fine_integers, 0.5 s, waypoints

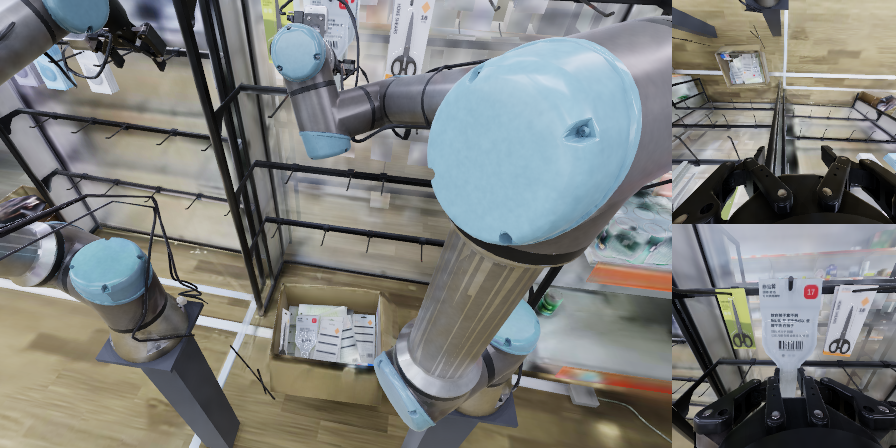R 460 22 1126, 90 2 -44, 2 -100 -1, 31. L 370 395 1145, 48 1 -88, -1 100 1, 87. Camera -346 -122 1453, 71 11 -70, 15 -99 0
45969,2160,112636,-26457,-148,-16584,3076,36958,39538,114478,-81,26449,162,8707

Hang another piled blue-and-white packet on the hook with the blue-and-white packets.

53295,1787,111788,-24783,-224,-19177,1985,36959,39537,114476,-80,26449,163,8716
